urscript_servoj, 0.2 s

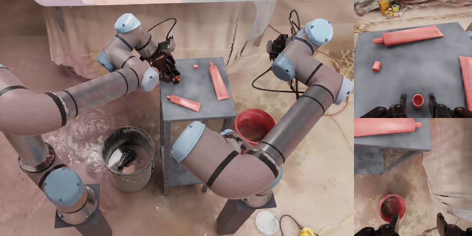R joints 41 -125 118 -100 -68 50, 379 -435 1008, 46 4 -89, 89 -9 45, 61. L joints 42 -87 109 -134 -118 -132, 389 -65 925, -12 -56 -82, -98 20 1, 36. Camera -396 54 1892, 52 -9 -85, -10 -99 4
servoj([0.7159, -2.1830, 2.0662, -1.7447, -1.1854, 0.8661]) # right
rq_move(79) # right
servoj([0.7379, -1.5185, 1.8938, -2.3419, -2.0632, -2.2952]) # left
rq_move(150) # left

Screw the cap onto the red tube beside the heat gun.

servoj([0.7291, -1.5140, 1.9076, -2.3669, -2.0575, -2.3061]) # left
rq_move(255) # left
